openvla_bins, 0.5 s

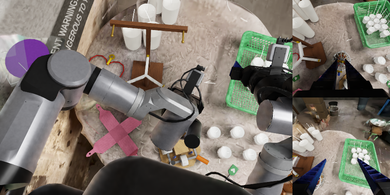R 330 -100 712, 10 -57 81, 99 12 -4, 103. L 144 -11 804, 30 -29 91, 88 44 -15, 25. Camera 914, 0 -32 -95

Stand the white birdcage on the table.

128 128 128 128 128 128 255 128 131 137 128 128 128 43
